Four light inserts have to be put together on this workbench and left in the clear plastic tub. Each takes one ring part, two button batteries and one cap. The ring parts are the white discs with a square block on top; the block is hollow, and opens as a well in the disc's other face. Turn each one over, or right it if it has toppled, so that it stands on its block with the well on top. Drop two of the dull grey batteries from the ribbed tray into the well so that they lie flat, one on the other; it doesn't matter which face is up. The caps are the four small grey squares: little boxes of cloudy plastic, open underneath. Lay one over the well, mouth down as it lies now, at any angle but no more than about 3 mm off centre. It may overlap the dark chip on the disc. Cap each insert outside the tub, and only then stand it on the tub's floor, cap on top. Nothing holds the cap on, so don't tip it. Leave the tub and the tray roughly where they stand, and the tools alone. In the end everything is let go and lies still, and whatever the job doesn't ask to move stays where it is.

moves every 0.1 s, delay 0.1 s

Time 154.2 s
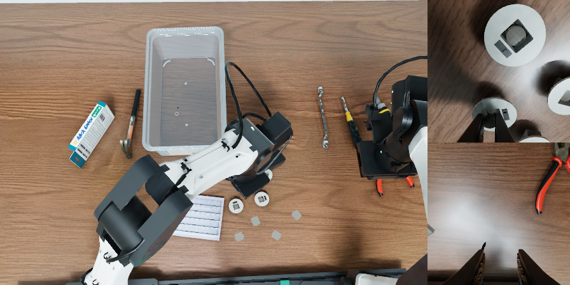C570 R575698307500600498600500502026 L510726308497600497555499417010

L501498500
L501498500
L501498500
L501498500
hold
hold
hold
hold
L501500500
L502499500
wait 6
L502499501
L502499501
L502499501
L502499501
L501499501
L501499501
L501499501
L505491503501500497510
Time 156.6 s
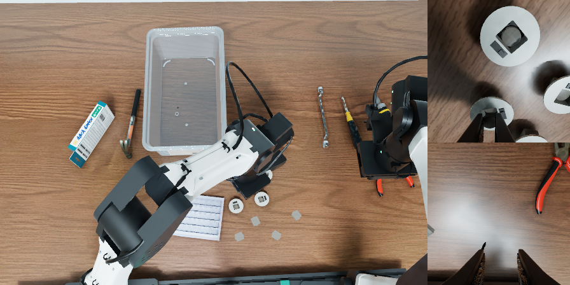C570 R575698307500600498600500502026 L511726308497600497555499416010

L510483505503501496510
L513468503503506494506
L514456499502510493500
L521470489500526489500
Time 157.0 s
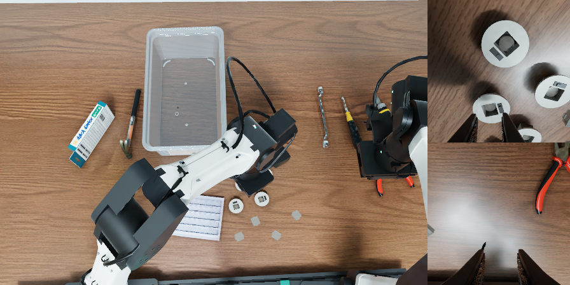C570 R575698307500600498600500502026 L513720309500600499553499415019

L528490480498541486500
L535506476497552486500
L539512475497556486500
L537513475497558486500
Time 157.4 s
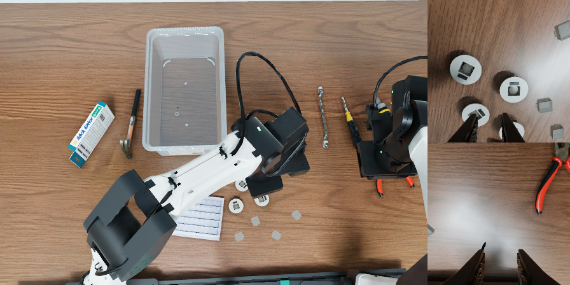C570 R575698307500600498600500502026 L522713305514599498519495402019

L537515475496558485500
L536516473495559485500
L535516472495559485500
L533518472495557485500
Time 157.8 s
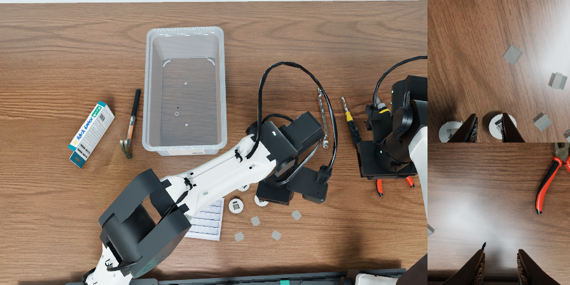C570 R575698307500600498600500502026 L534714299524596485464495407019

L531521473496554485500
L521528480496539489500
L512533486496525493500
L504528491496513497500
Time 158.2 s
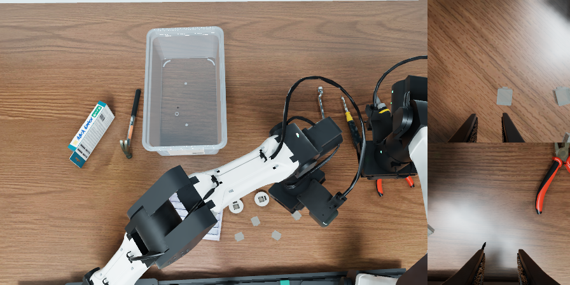C570 R575698307500600498600500502026 L543717292526592471425500434019

L502521494496507498500
L496521492495504501500
L492526490494503503500
L490526493494501503500
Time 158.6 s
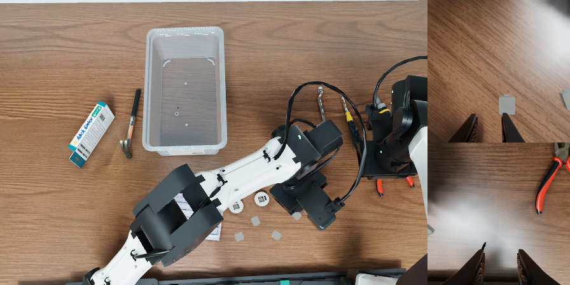C570 R575698307500600498600500502026 L544719292527591470421503439019

L489526495494500504500
L490523496495500504500
L491521496495500503500
L491521495495500503500
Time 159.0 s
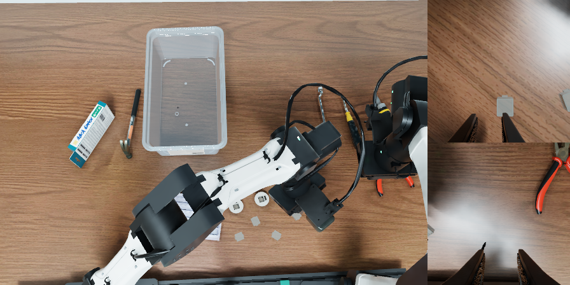C570 R575698307500600498600500502026 L543720292527591469421503439019

L491521495495500504500
L491520495495500503500
L492520495495500503500
L491519495495500503500
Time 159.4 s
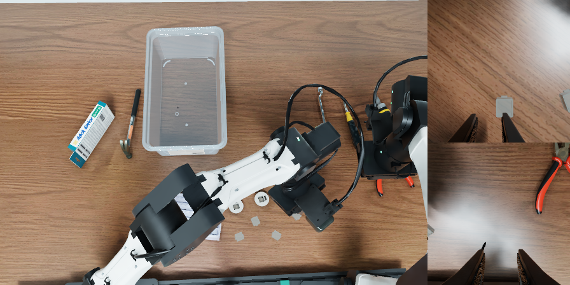C570 R575698307500600498600500502026 L543721292527591469421503439019

L492519495495500503500
L492518495495500503500
L492518496495500503500
L492518496495500503500
L492518495495501503500
L492518495495501503500
L492518495495500503500
L492518496495500503500
L492518496495500503500
L492518495495500503500
L500500500500500500500
hold
hold
hold
hold
L500500500
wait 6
L496511495497500502510
L493522490494500504510
L491525488493500505505
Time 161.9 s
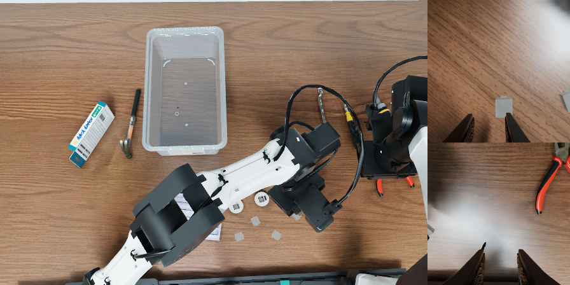C570 R575698307500600498600500502026 L543721291526591469420503439026

L490528487492500505500
L491525488492500505500
L493523489493500504500
L495517493495500503500
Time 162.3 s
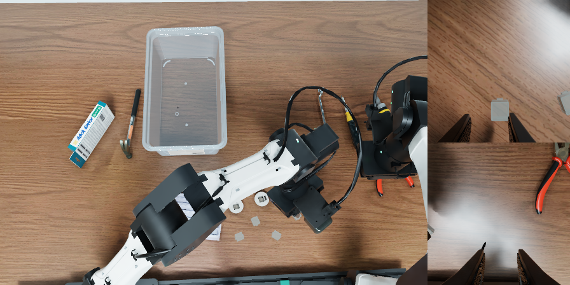C570 R575698307500600498600500502026 L542723291526591468420501439029

L496512495497500502500
L496513495497500503500
L496513495497500503500
L496513495497500503500
L496513495497500503500
L496513495497500503500
L496513495497500503500
L496512495497500502500
L497509496497500502500
L498505497
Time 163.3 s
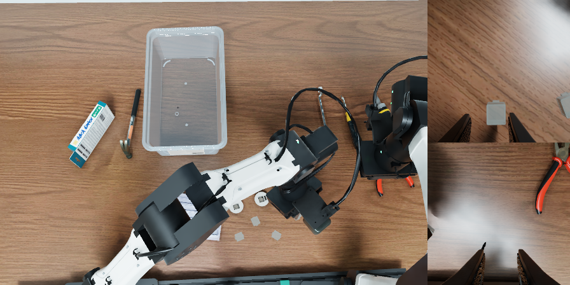C570 R575698307500600498600500502026 L542725290524591467420499439029

L500503497
L500501497
L500501498
L500501498
L500501498
L500501498
L500501498
L500501498
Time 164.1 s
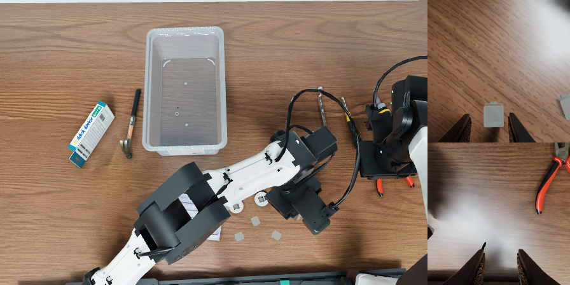C570 R575698307500600498600500502026 L542725290524591466420498439029

hold
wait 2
L499507499
L499513498
L498512498
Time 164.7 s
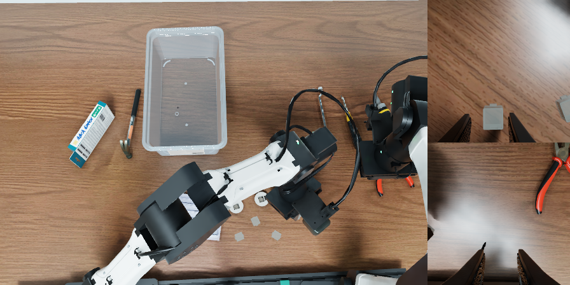C570 R575698307500600498600500502026 L542726290524591465420498439029

L498508498
L499502499
hold
hold
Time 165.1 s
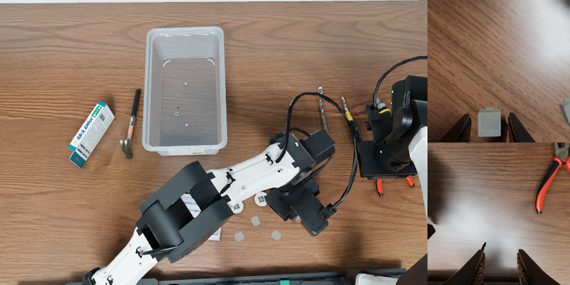C570 R575698307500600498600500502026 L541728289523591465420497439029

L500501499500500499483
L500501499500500499483
L500500499500500500491
hold
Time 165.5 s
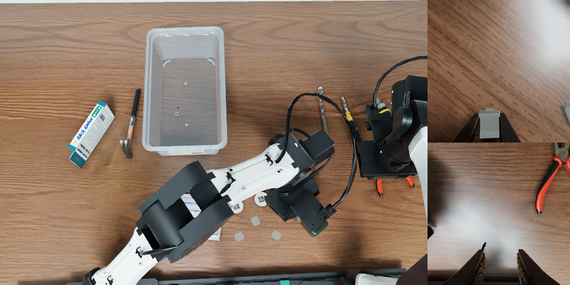C570 R575698307500600498600500502026 L541729289524590465420497439016

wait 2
L500498500500500500507
L500497500
L504476504501497498500
L508455508502493496500
L500456516503479497500
L495460526505465495500
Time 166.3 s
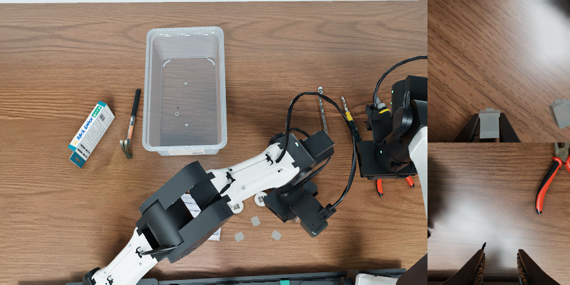C570 R575698307500600498600500502026 L540727288523590464423494436016

L485468529504455497500
L476479534500448501500
L475485536499446502500
L476485536500445502500
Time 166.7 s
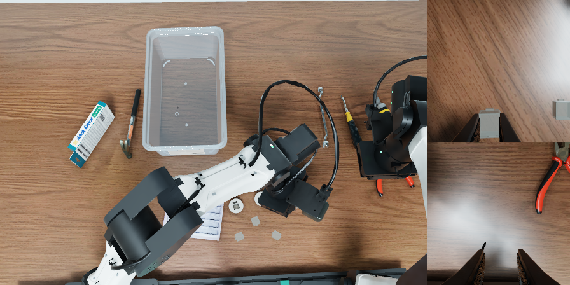C570 R575698307500600498600500502026 L538721294538590479454499411016

L476482536500444501500
L476481537501443500500
L475481539501443500500
L474483540502443500500
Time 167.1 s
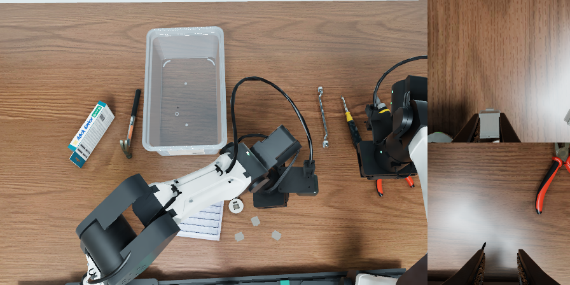C570 R575698307500600498600500502026 L532720301542591498503497400016

L475485540503446499500
L475487538504449499500
L480494532504462499500
L485500526505474499500
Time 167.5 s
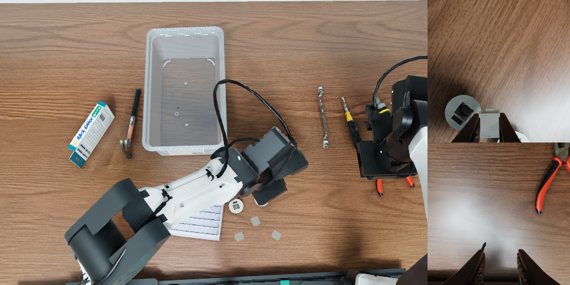C570 R575698307500600498600500502026 L528720309537592516549496413016

L489497520506485499500
L489496515505491501500
L489502512503494503500
L489507511502495504500
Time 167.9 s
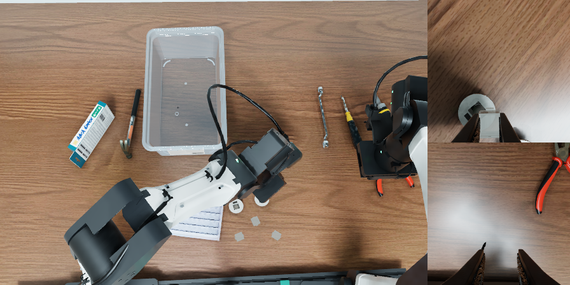C570 R575698307500600498600500502026 L526721311535591522560496420016

L491507509502498504500
L493505508503500503500
L493500509503500502500
L494499509504500502500
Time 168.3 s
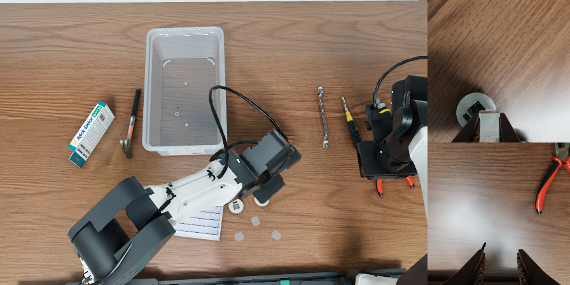C570 R575698307500600498600500502026 L526723311534592521560496420016

L493499509504500502500
L493499510504499502500
L493499510504499502500
L493498510504499502500
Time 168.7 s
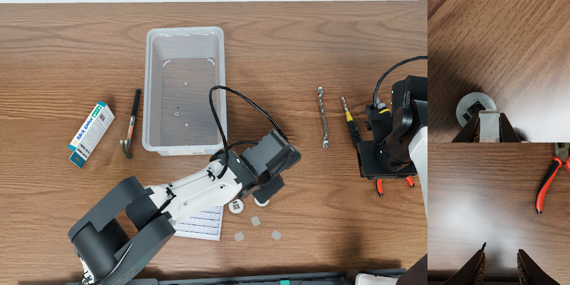C570 R575698307500600498600500502026 L526723311534592521559496420016

L493498510504499502500
L493498510504499502500
L493498510504499502500
L493498510504499502500
L495498509503499501500
L496498507
L498499504
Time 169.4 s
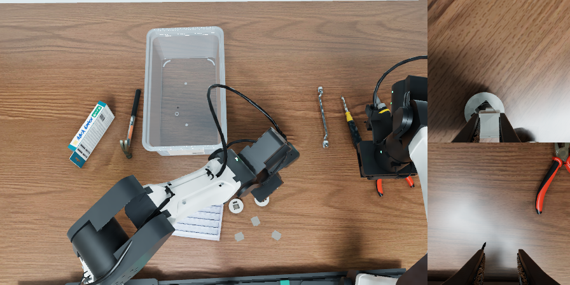C570 R575698307500600498600500502026 L525723312533592522560498420016

L499499502
L499499502
L499498502
L499498502
L499498502
L499498502
L499498502
L499498502
L500498502
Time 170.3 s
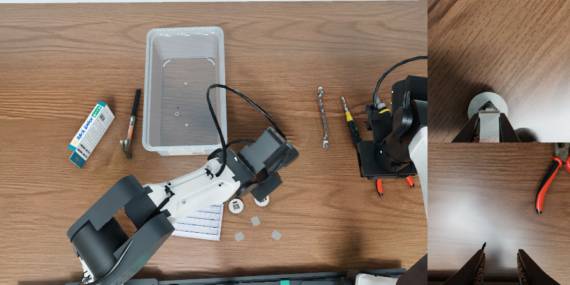C570 R575698307500600498600500502026 L524724313533592523560499420016

L500498501
L500498501
L501498501
L503500502
L506502504501500498500
L506502503
L503504501
L501504500
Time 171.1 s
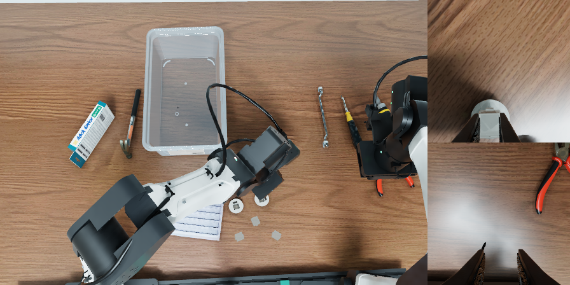C570 R575698307500600498600500502026 L525723314534591525560499420016

L501504500
L501504499
L501504499
L501504499
L501504500
L501504500
L501503500
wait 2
